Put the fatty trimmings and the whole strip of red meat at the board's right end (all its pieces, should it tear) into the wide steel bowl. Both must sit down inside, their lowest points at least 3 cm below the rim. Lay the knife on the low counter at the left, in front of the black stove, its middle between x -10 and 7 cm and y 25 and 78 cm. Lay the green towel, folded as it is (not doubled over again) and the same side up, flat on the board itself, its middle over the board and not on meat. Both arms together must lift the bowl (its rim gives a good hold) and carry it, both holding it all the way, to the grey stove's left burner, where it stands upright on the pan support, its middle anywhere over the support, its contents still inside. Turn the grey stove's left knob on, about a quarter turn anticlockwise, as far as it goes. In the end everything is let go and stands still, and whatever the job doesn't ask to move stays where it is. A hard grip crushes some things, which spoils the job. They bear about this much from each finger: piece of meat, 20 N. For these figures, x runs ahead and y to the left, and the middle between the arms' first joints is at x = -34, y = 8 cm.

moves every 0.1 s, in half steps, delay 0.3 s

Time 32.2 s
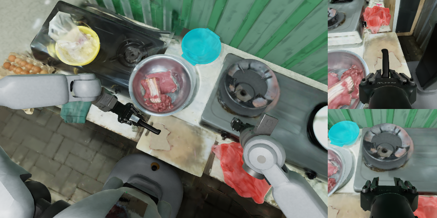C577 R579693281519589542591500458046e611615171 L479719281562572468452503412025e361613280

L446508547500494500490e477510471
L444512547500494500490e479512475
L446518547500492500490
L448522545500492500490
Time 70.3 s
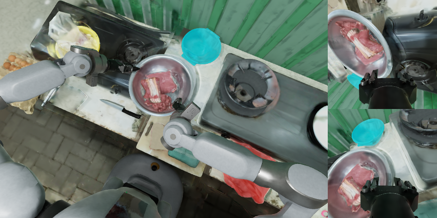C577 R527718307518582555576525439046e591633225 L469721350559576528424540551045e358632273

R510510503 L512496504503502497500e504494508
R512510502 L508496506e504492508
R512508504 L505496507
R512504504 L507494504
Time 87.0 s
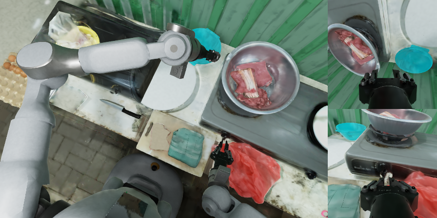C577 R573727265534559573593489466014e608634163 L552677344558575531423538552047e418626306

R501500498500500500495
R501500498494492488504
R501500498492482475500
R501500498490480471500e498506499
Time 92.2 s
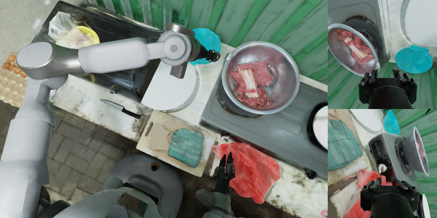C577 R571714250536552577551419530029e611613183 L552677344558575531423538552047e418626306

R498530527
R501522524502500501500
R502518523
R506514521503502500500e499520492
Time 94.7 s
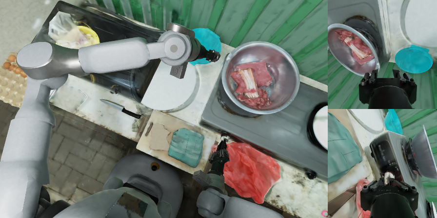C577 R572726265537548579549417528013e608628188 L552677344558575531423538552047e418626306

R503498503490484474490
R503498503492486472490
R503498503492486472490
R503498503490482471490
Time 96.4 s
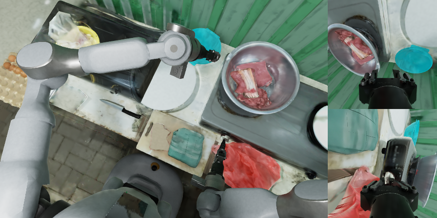C577 R571726265536547581503413549013e600620215 L552677344558575531423538552047e418626306

R486482470506510518500
R487478466508514525500
R493478464506516528500
R496474471507514526500
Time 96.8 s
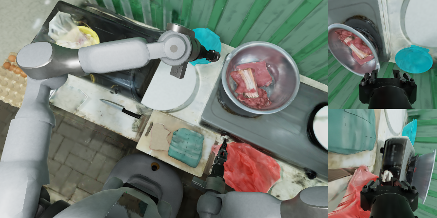C577 R571724262536546581508412547029e602620211 L552677344558575531423538552047e418626306

R500470472507514526500
R501472470507516526500
R503470471507516526500e519476420
R501472470504514527500e517474406
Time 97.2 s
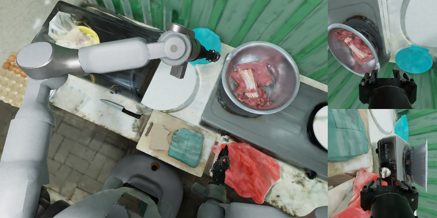C577 R570720257536548580527413541029e606618201 L552677344558575531423538552047e418626306

R504482483503510515500
R500492497
hold
hold
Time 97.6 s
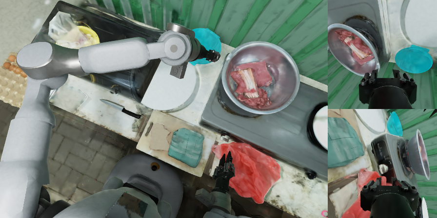C577 R571714251535552578547419534029e610612186 L552677344558575531423538552047e418626306

hold
hold
hold
hold
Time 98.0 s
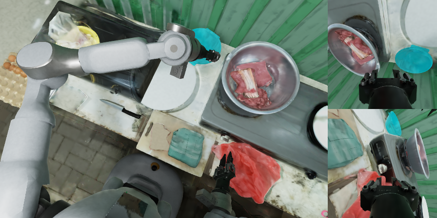C577 R571713250535552578549419532029e610612184 L552677344558575531423538552047e418626306

hold
hold
hold
hold
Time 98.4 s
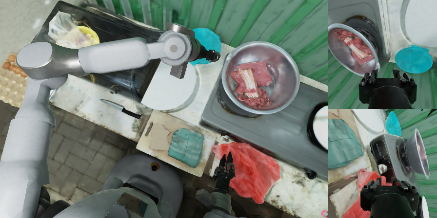C577 R571713250535552578549419532029e610612184 L552677344558575531423538552047e418626306

hold
hold
hold
hold
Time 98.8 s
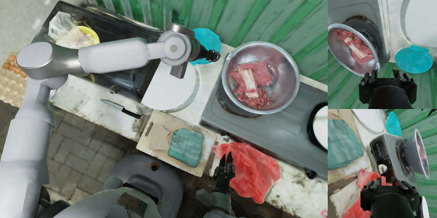C577 R571713250535552578549419532029e610612184 L552677344558575531423538552047e418626306

done
